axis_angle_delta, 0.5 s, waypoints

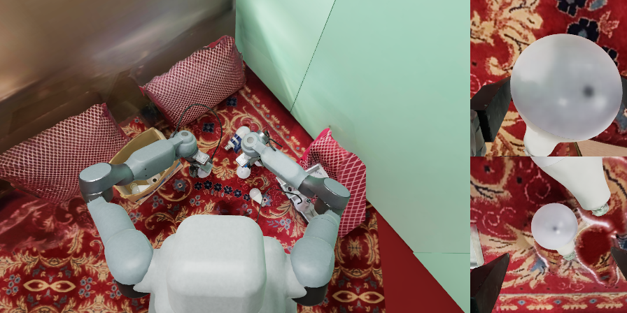R 486 -136 108, 14 -15 -98, 72 69 -1, 88. L 414 126 104, -10 -17 -98, -86 51 0, 80. Camera 53 -20 1524, 29 0 -96, 4 -100 1

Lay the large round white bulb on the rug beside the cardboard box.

right position: 0.0 0.0 0.0; gripper: 8.8
left position: -12.3 2.8 -2.4; rotation: 0.00 0.01 -1.00 27.9; gripper: 6.8
